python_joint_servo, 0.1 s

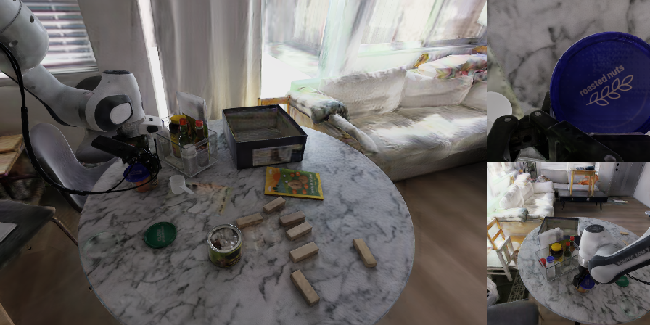R joints 9 30 4 -115 -5 146 9, 585 147 36, -1 0 -100, -13 99 0, 89. Camera 224 -507 569, 67 46 -58, 58 -82 1
arm.servo_j([0.165, 0.523, 0.078, -2.007, -0.083, 2.553, 0.157])
arm.gripper.move(0.089)

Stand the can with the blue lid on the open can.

arm.gripper.move(0.049)
